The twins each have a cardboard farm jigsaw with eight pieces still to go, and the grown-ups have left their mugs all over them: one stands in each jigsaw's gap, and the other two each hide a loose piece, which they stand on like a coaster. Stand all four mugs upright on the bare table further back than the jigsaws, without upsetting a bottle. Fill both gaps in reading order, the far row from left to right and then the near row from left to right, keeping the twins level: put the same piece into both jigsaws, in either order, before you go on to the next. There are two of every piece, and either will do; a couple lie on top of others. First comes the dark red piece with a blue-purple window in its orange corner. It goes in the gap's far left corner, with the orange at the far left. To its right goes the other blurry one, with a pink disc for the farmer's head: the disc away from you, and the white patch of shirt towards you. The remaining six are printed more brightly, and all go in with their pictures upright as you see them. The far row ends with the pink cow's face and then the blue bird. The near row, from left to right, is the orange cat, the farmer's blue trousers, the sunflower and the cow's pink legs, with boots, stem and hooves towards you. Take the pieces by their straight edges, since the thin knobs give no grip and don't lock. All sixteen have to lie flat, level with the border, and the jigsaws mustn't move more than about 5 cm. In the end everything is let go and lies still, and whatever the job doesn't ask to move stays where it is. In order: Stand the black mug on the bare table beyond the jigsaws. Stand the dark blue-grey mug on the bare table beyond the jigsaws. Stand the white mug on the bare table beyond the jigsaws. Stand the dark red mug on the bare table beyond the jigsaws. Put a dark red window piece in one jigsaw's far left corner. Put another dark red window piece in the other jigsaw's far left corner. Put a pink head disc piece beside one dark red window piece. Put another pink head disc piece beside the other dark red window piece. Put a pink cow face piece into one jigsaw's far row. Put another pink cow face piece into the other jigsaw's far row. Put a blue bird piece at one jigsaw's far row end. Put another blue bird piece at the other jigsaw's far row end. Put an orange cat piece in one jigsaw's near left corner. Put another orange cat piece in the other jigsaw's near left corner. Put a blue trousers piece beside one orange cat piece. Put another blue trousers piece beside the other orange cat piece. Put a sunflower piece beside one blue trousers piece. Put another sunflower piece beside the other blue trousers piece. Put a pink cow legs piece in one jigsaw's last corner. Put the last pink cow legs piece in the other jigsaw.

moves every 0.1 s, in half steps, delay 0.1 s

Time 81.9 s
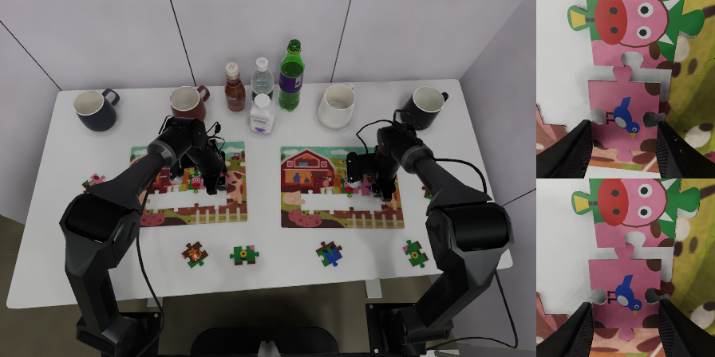C567 R572711332510599492502507600043 L473710335523597492494509599043

L497508495495508528490
L495510495495504519490
L492506498497502510490
L492506498498502508490
L495506496498502506490
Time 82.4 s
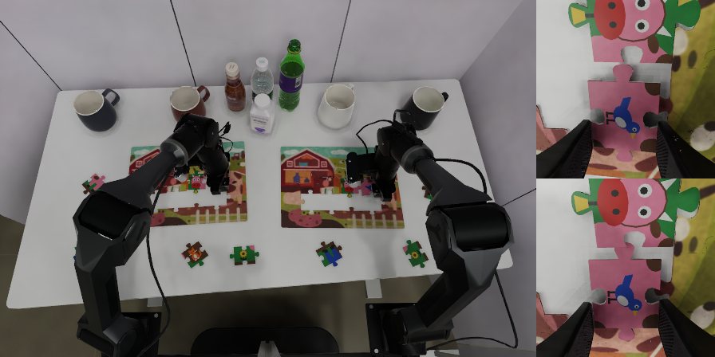C567 R572711333510599493502507600043 L473710334512599490498511599043

L495506496496500505490
L495506496
L495506496
L495506496
L495506496
